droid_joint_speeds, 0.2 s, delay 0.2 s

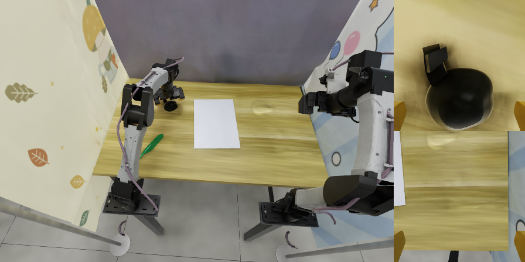R joints -12 77 97 -84 -6 -10, 271 -340 308, 45 2 -89, 0 -100 -2, 94. L joints -10 141 122 -60 -5 -29, 520 222 36, 22 6 -97, 34 -94 2, 94. Camera -192 41 831, 56 3 -83, 6 -100 1

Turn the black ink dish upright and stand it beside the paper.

[0.00, 0.00, 0.00, 0.00, 0.00, 0.00, 0.00, 0.01, 0.00, -0.01, 0.08, 0.02, 0.01, 0.00]
